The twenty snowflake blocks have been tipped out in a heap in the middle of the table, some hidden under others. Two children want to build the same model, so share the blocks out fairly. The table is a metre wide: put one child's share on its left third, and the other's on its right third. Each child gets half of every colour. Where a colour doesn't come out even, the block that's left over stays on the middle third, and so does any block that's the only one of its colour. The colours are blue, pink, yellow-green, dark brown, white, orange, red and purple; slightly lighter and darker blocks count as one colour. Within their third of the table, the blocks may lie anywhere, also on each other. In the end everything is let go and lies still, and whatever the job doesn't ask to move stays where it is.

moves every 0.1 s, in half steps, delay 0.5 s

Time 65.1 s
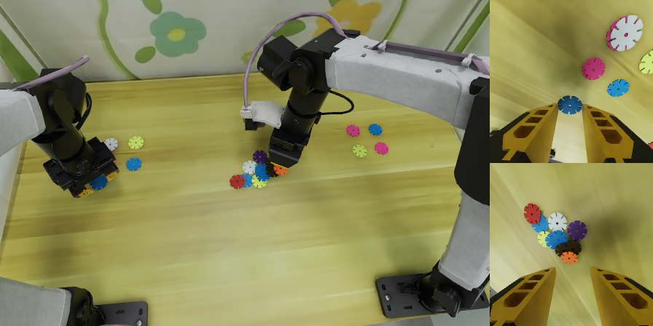C563 R529644326487598485532518593046 L435647311500600497576502565031

L503496503
L501498504
L501498504
hold
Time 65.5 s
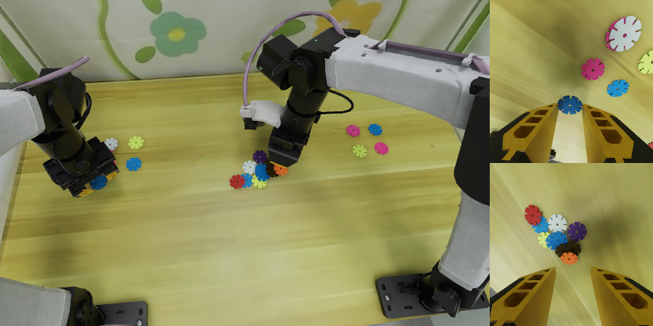C563 R528643326486598486532518593046 L435647312500600498576501565031

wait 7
R500496500503500503500 L500502500
R501490499507498504500 L500504500
R506496491511494506500 L501510499
R511502483516492507500 L500514497
R519506474517490508500 L500522494
R521506473518488507500 L501528490
R524508476516490504500 L503536483492498500500
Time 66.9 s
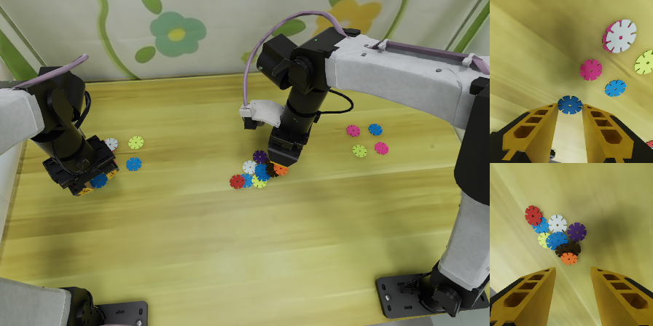C563 R528643327485598487532518593046 L435647312500600498576501565031

R521510478514490503500 L501544476489498500500
R521518484508494500500 L502546472487498499500
R521524487503496497500 L504544470487500499500
R517524491 L502536472487500499500
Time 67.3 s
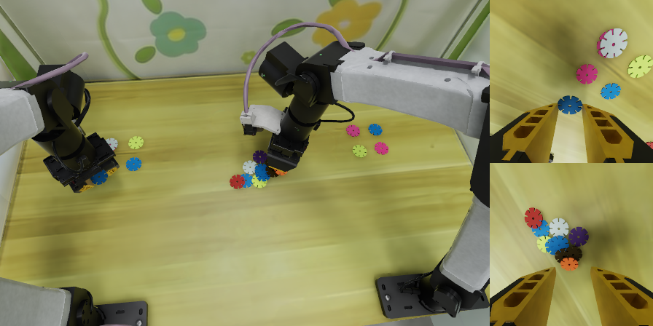C563 R527646325480598494527512596046 L435647315500600503576498565031

R515524493 L502534472487500499500
R515530493 L502530472489498500500
R518534490498500493500 L502528472489498500500
R518532487498500493500 L504526470487498499500
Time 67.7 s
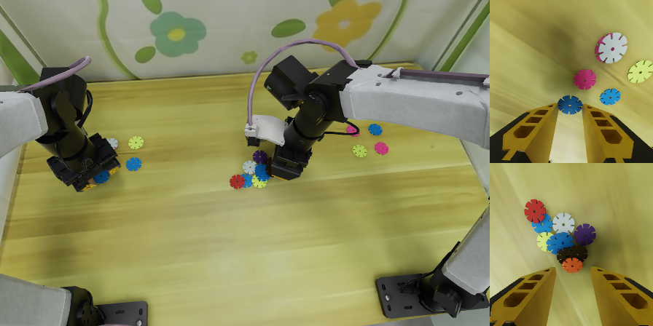C563 R528649323478597497523509597046 L435650316500600504576498565031

R518532484496500493500 L502524472489500500500
R520528486496500493500 L502524472489500500500
R518524487496500493500 L501520479492500500500
R517522488497500494500 L503512489
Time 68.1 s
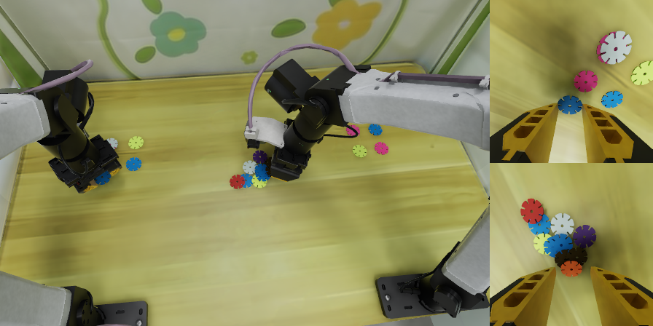C563 R528651324476597498522507597046 L435651315500600503576498565031

R517522488497500494500 L501504496
R517522488497500494500
R515518490497500494500
R510510496
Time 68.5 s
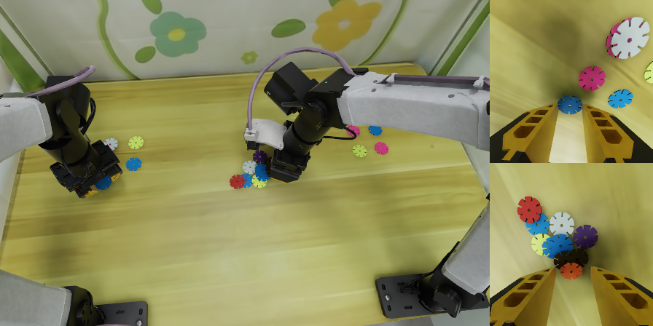C563 R528652324477597498522507597046 L435653312500600499576500565031

R506504500
hold
hold
hold
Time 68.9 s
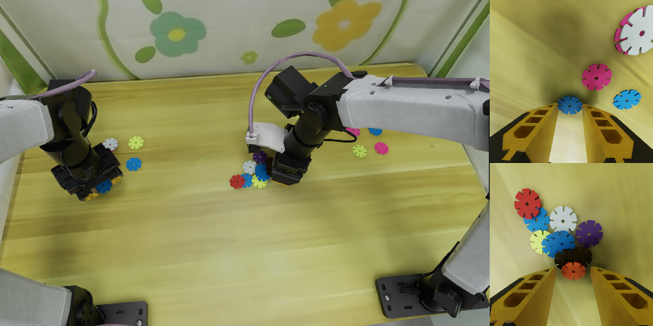C563 R529654322478598496522508597046 L435654312500600498576501565031

R500500500500502500480 L500500500500500500514
R500500500500502500480 L500500500500500500511
R497484503501502501491 L500492500500500500506
R493468507504502504495 L500482500
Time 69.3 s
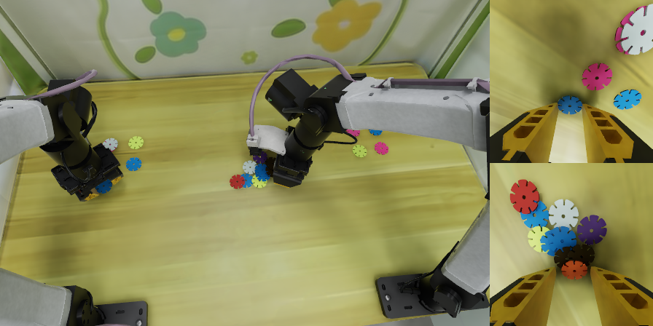C563 R530655322479598497522508597046 L435654312500600498576501565031

R493454507504502504495 L500464500
R492440509504502504495 L499446504
R490428504507502501505 L499428518508500500500
R486418503513502501500 L498414531514500500500
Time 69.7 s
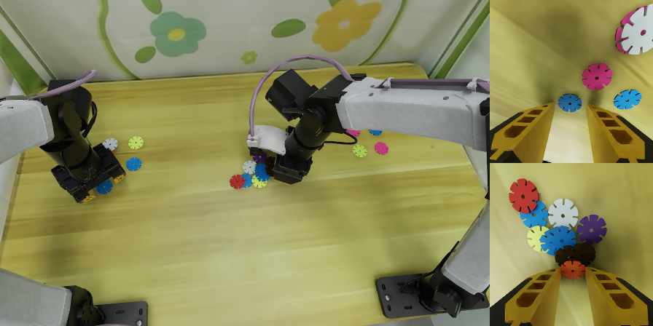C563 R530655322479598497522508597031 L435654312500600498576501565043

R486426486514502494500 L498422528513500501500
R485440472513502487500 L498432525513500501500
R491468463510504481500 L497450520513500501500
R495488465510504481500 L499460518511500500500
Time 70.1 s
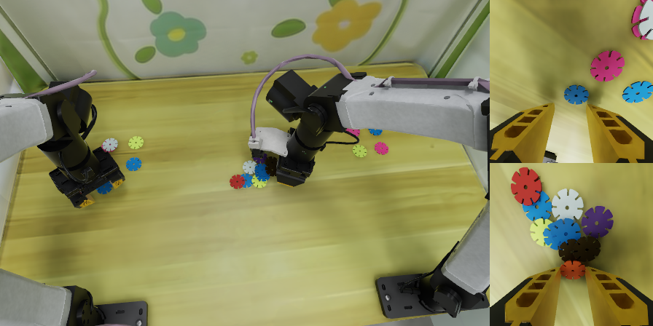C563 R532653320484598493522511597031 L436650309501600493576504565043

R496498482510506487500 L500466517510500501500
R498508490507506493500 L497470517510500501500
R504518496504506496500 L497470517510500501500
R504526496501506496500 L499470516510500501500
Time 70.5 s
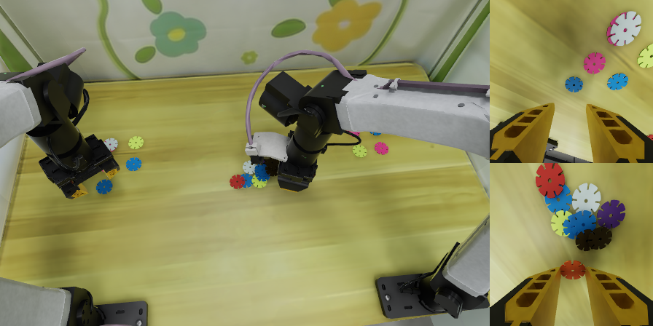C563 R533649313494600493520508598031 L436643310501600494576503565043

R501522496 L500476514508500500500
R500518497 L500486508
R500508497 L500496503
R499504499
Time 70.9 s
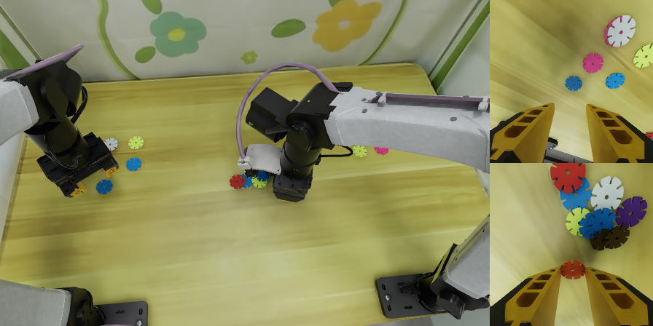C563 R532650310499600496521504598031 L436642311501600495576503565043

hold
hold
hold
hold
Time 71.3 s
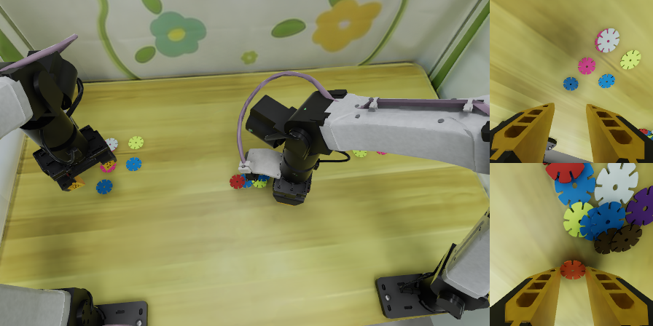C563 R532653310500600496522504597031 L435639312500600499576501565043

R499500499501500499515
R499500499500500500515
R499488499500500500509
R500478500
R496456504500498503500
R490434510502494507500
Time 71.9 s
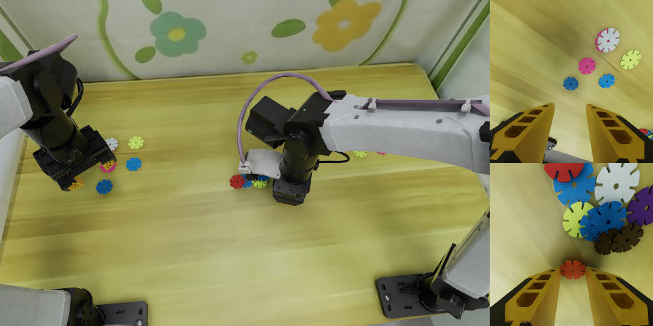C563 R532654310500600497523503597037 L435639312500600498576501565043

R471412533503480517500
R458400551502468527500
R451410564500452534500
R454430570495444537500
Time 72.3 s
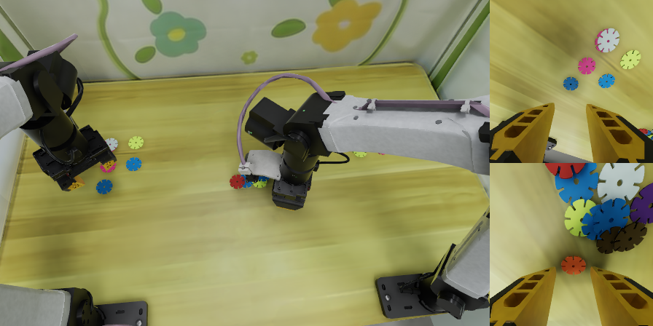C563 R534653308503600494523505597045 L435639312500600499576501565043

R461462557492444531500
R465490544490446527500
R475504526492460520500
R480504517495472517500
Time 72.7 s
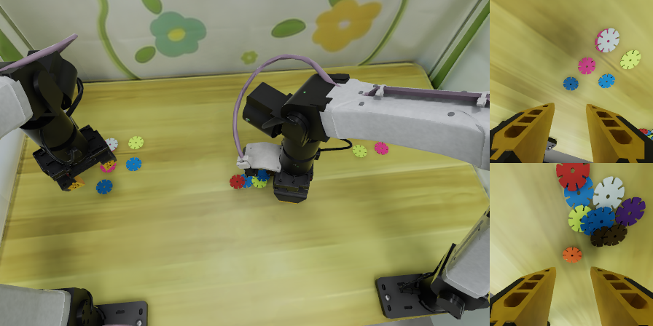C563 R531643313499600494512506599045 L435639312500600499576501565043

R485500513497484514500
R485498513499492513500
R489496511499496510500
R493496510497498509500
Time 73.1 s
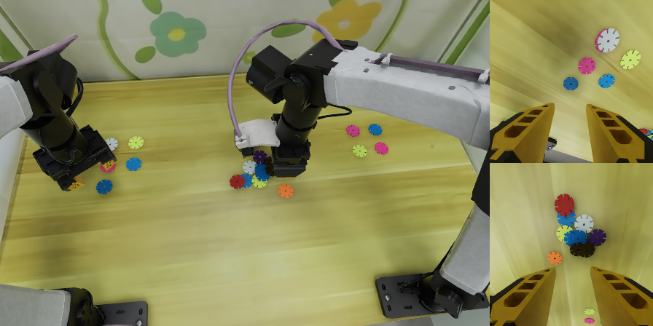C563 R527643321491599488488511599045 L435639312500600499576501565043

R494494509499498507500
R496494507499498507500
R497494509499498507500
R497494509499498507500
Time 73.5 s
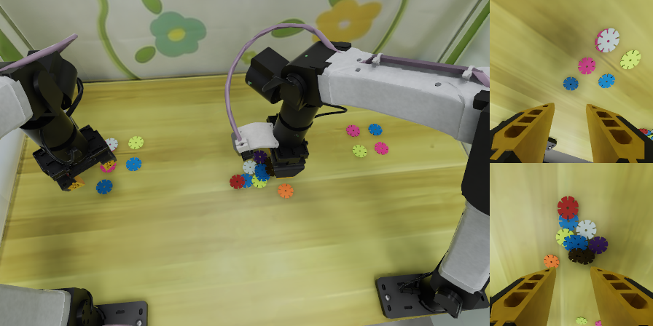C563 R526644322489599487481511598045 L435639312500600499576501565043

R497494506499500507500
R496494504
R497494500
R499496501
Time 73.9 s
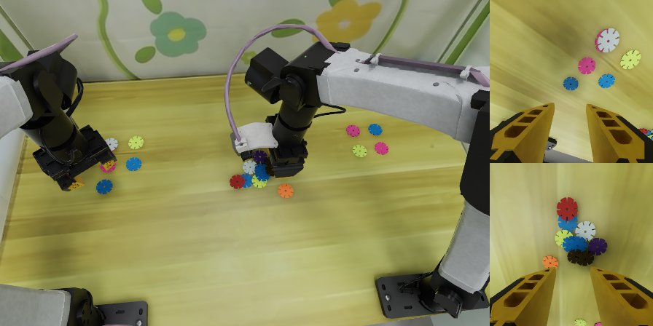C563 R526644322488598487481511598045 L435639312500600499576501565043

R499496501
R499496501
R499496501
R499496501
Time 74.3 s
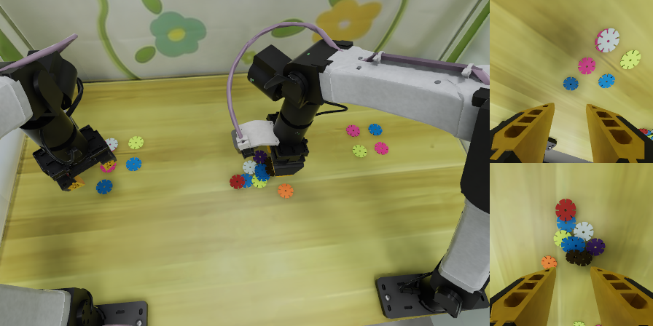C563 R525644323486598486480511597045 L435639312500600499576501565043

R499496501
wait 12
R501500504
R502504507500500500500
R502514513497500500500
R503524520494500500500
R502532521493498499500
R500546517491496497500
R500550506491496497500
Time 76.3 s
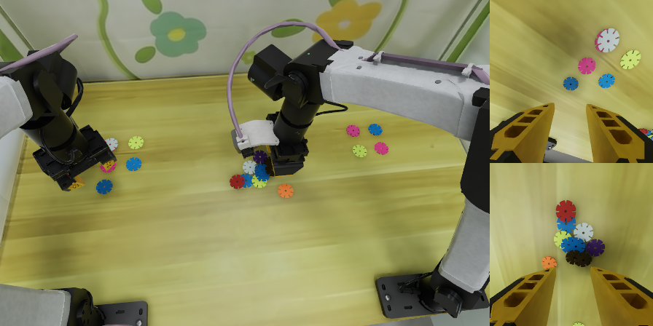C563 R525644323485598486480511597045 L435639312500600499576501565043

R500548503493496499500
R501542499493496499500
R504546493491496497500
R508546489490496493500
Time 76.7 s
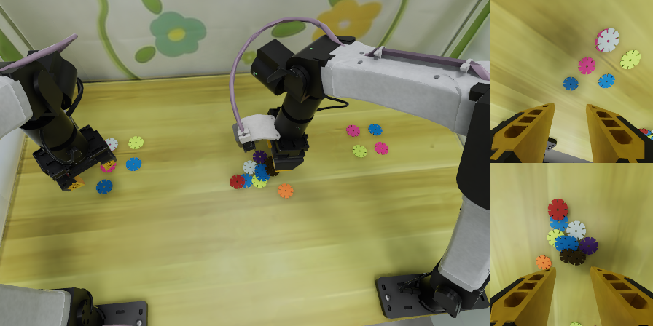C563 R526646326484598486482511598045 L435639312500600499576501565043

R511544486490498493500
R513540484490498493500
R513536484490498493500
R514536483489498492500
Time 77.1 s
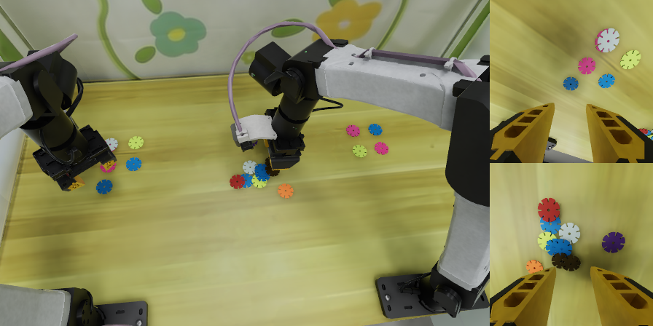C563 R524648328482598487481509598045 L435639312500600499576501565043

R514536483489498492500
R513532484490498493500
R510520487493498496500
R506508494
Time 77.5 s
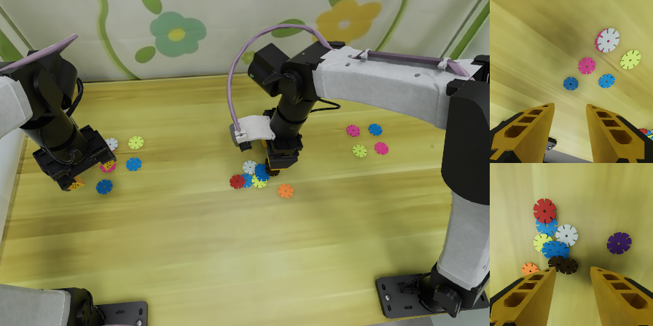C563 R524649329482598487481509598045 L435639312500600499576501565043

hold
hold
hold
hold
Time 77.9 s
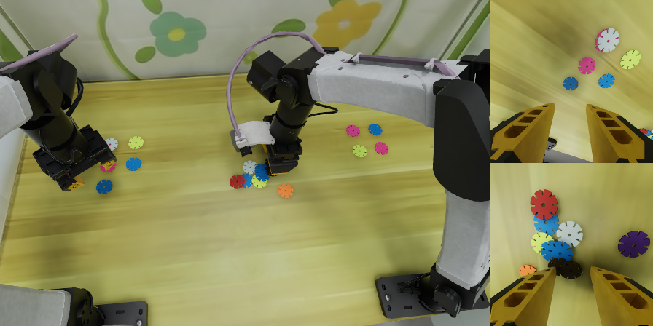C563 R525654327485597483480514597045 L435639312500600499576501565043

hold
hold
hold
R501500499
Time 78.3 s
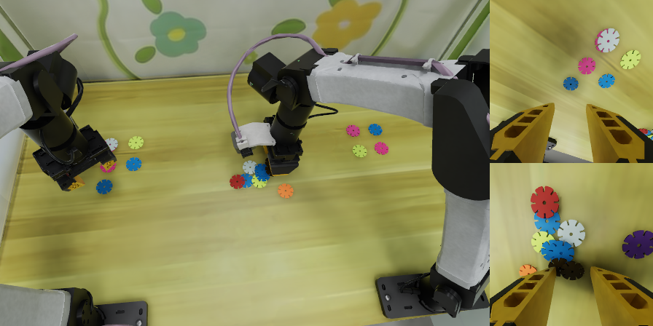C563 R525654327485597483480514597045 L435639312500600499576501565043

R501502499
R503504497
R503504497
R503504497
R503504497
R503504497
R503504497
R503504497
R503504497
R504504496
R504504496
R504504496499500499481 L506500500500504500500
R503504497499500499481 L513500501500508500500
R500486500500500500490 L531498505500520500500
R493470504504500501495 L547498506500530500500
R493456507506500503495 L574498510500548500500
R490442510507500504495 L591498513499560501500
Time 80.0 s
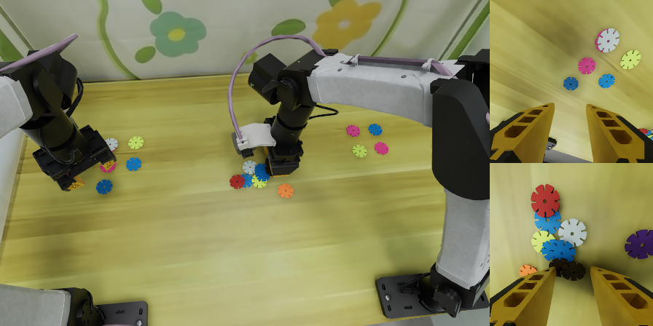C563 R526654327485597482480515597036 L435639312500600499576501565043

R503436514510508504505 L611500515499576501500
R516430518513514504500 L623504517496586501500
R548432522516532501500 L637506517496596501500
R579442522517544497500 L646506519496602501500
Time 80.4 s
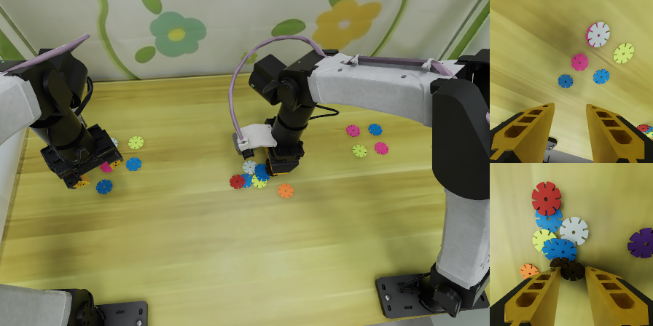C563 R527654325487597480480517597032 L441638314500600500583500556043

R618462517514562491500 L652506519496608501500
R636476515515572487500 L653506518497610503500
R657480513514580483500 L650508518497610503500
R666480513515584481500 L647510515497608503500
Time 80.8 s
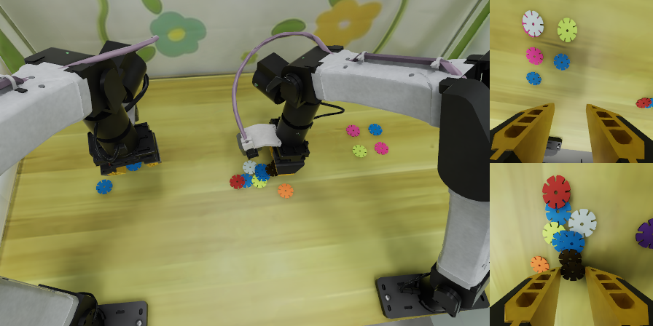C563 R531650324487597480485518597032 L462637317500600500599500517043

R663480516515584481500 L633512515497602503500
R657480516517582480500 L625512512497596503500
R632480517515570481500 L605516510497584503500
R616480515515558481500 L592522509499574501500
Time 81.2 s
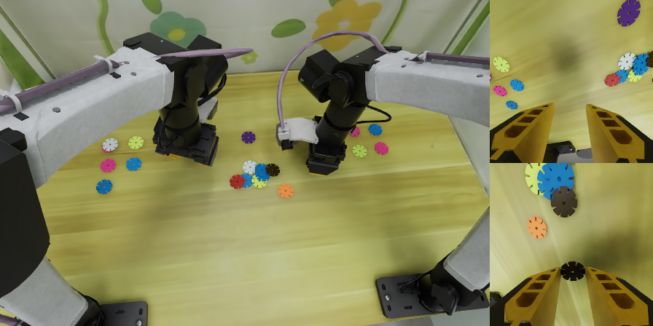C563 R553649322489598485521517596032 L488635321500600500593500463043

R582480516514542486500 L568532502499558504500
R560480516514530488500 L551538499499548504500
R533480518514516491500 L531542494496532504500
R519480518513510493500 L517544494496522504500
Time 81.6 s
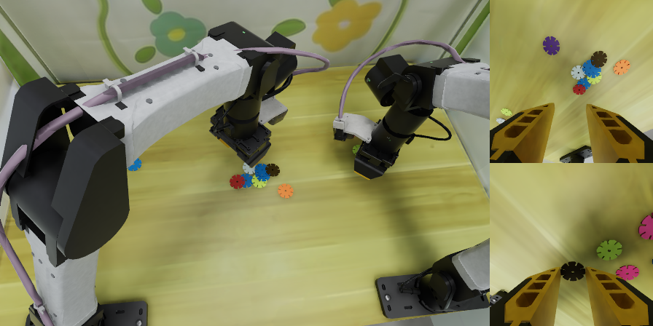C563 R579649321493599490561512578032 L509635325500600500565500424043

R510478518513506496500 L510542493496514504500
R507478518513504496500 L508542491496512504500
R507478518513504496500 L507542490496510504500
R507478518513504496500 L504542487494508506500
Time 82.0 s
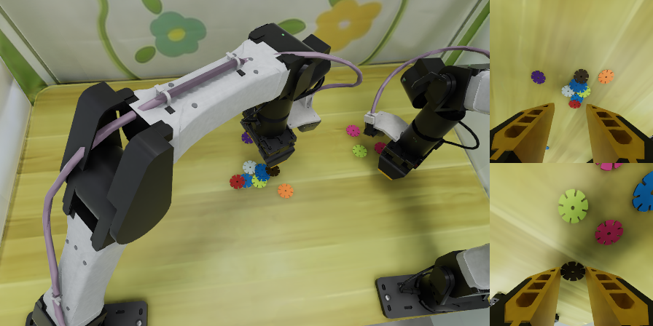C563 R589649321496600492575508566032 L518637326500600500546500411043

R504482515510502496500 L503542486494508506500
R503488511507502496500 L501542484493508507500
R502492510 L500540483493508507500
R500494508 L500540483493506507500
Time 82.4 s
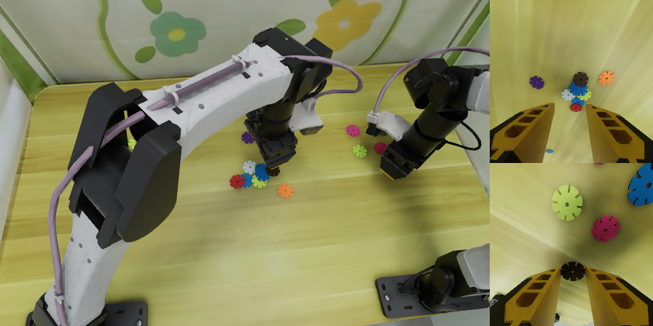C563 R589649321496600493576507565032 L519639327501600501543501410043

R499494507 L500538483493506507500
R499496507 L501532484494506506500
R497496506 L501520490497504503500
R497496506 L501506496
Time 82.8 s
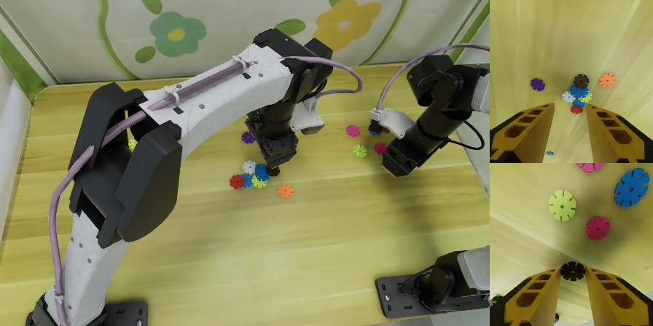C563 R590647322498600496577504564032 L519639327501600502543501410043

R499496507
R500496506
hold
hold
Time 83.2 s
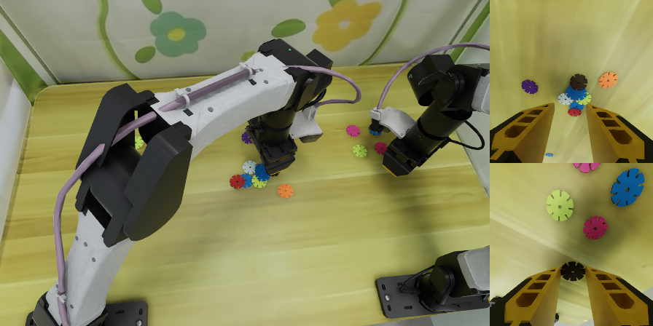C563 R590647322499600497577503564032 L519644325498600499541499409043

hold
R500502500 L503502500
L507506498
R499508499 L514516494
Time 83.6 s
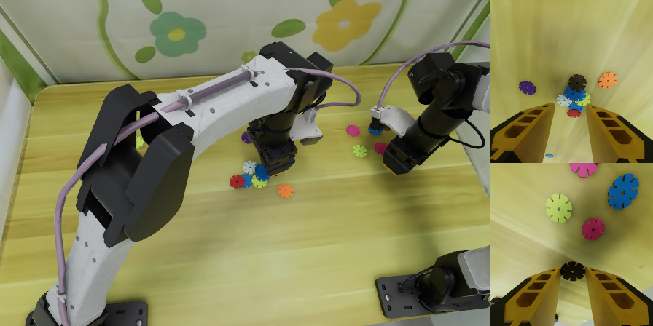C563 R590647323499600497577503564032 L519644325498600498541499409043

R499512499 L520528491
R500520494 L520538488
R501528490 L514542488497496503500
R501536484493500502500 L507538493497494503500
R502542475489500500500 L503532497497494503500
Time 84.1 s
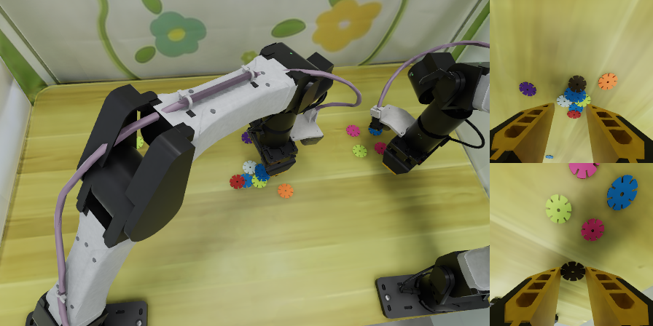C563 R590647324499600498577502564032 L520644325499600500540500408043

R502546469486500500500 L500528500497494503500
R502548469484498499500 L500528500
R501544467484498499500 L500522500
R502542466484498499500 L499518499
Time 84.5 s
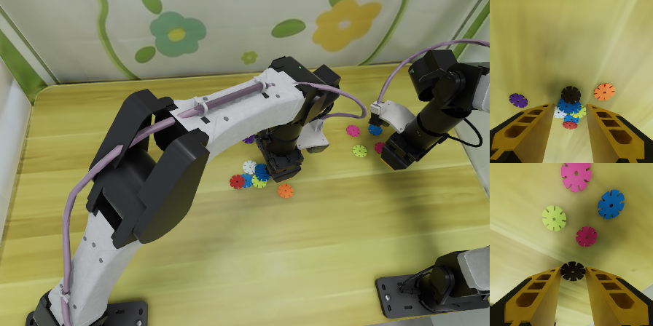C563 R589647327498600504577499564032 L524650323499600499538500408043

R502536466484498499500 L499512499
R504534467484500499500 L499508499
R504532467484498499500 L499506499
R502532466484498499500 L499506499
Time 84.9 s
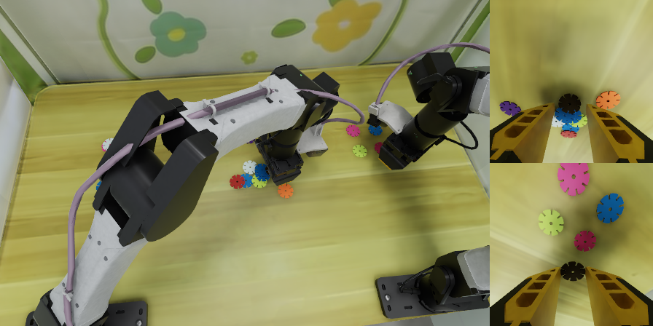C563 R589649327498600505577499564032 L524654324498600499539500408043

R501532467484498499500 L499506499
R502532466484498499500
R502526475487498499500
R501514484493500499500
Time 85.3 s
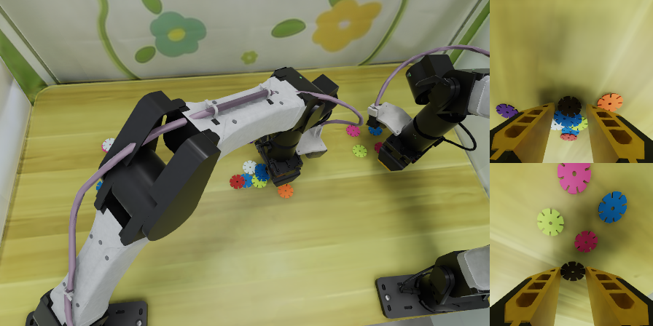C563 R589650327498600505577498564032 L524654324498600499539499408043

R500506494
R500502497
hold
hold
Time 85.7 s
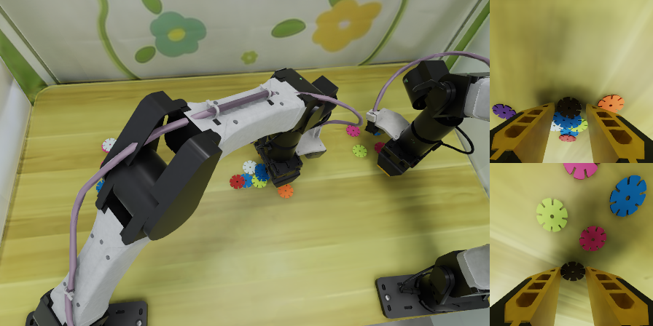C563 R590653324499600499577502564032 L524655323498600498541499409043

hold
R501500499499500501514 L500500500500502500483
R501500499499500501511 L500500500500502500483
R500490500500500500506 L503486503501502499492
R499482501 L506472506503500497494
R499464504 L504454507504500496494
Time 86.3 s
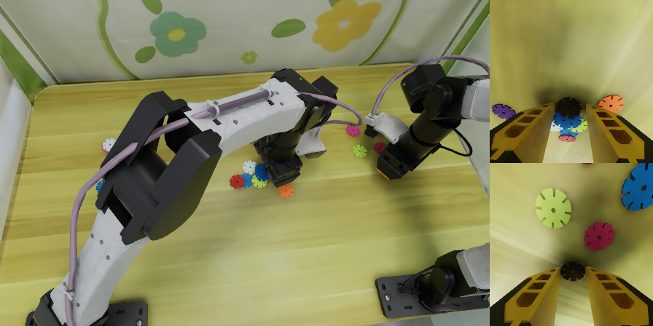C563 R590654323499600498577502564032 L524655323498600498541499409043

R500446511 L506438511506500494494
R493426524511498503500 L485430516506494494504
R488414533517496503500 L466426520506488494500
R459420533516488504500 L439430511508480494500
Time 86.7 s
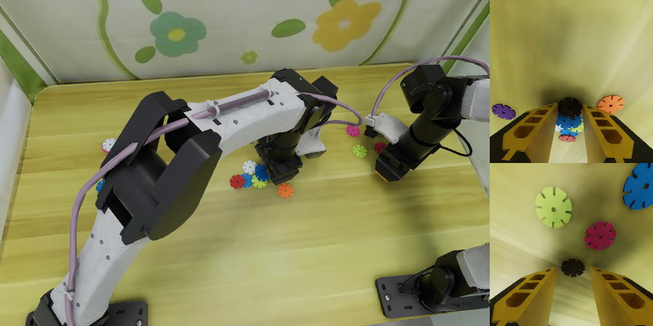C563 R590654322499600496577503564043 L524655323498600498541499409031

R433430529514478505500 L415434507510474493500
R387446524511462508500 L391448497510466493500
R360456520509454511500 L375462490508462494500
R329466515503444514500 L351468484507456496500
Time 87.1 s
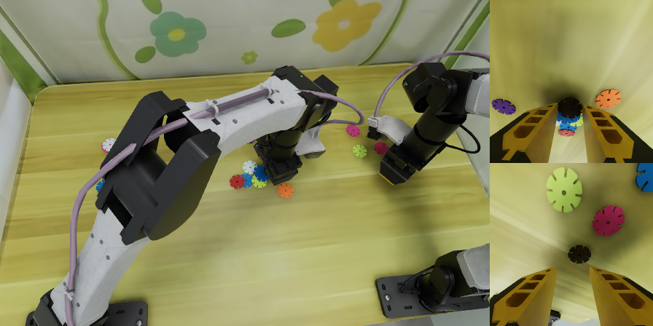C563 R590647320499600491577506564043 L522653322495600496541498409031

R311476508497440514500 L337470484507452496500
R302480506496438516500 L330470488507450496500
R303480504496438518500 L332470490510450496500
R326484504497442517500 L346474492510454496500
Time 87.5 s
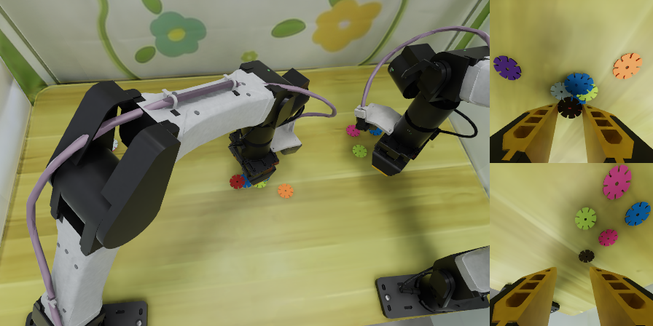C563 R576640322500600494562505578043 L505650320496600496554499416031

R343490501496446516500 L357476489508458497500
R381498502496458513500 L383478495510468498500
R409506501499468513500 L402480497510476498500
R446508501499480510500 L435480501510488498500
